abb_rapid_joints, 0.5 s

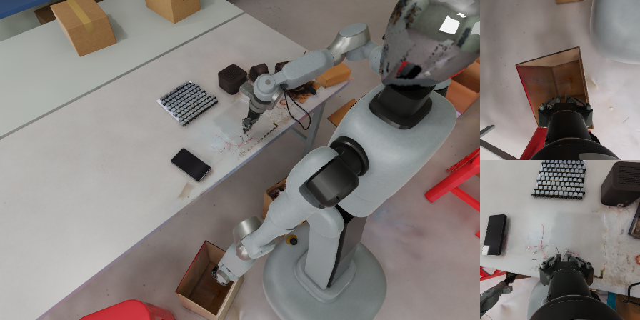R joints 7 67 -68 92 141 -24 66, 500 -9 32, 26 7 -96, 16 -99 -3, 18. L joints 54 -68 73 -14 -22 0 -3, 227 424 -463, 25 11 -96, -96 -11 -26, 16. Camera -152 625 1105, 42 -39 -82, -68 -74 0
T_ROB_R: MoveAbsJ [7.2,66.9,-68.0,91.5,140.5,-23.8,66.1], vmax, fine, tool0;
T_ROB_R: g_MoveTo 17.9;
T_ROB_L: MoveAbsJ [53.8,-67.9,73.3,-14.5,-22.0,-0.1,-2.6], vmax, fine, tool0;
T_ROB_L: g_MoveTo 15.7;

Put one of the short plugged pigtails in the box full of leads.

T_ROB_R: MoveAbsJ [13.9,59.8,-77.5,94.3,113.4,-40.1,33.4], vmax, fine, tool0;
T_ROB_R: g_MoveTo 17.3;
T_ROB_L: g_MoveTo 17.0;
